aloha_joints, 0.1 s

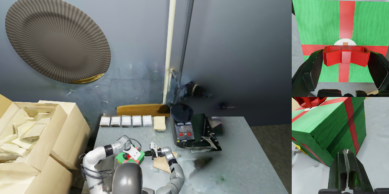R joints -49 -38 40 40 46 -3 75, 288 -55 68, 3 96 -27, 94 -12 -33, 0. L joints -120 47 -102 -4 -36 21 -68, 261 35 142, -11 -12 -99, -76 65 1, 62. Camera -50 -46 1071, 66 -4 -75, -4 -100 1
[-2.096, 0.813, -1.785, -0.068, -0.623, 0.365, -1.192, 0.75, -0.858, -0.663, 0.695, 0.696, 0.811, -0.056, 1.309, 0.00]

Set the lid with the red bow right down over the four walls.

[-2.096, 0.812, -1.781, -0.062, -0.608, 0.354, -1.177, 0.26, -0.858, -0.663, 0.695, 0.696, 0.811, -0.056, 1.308, 0.00]
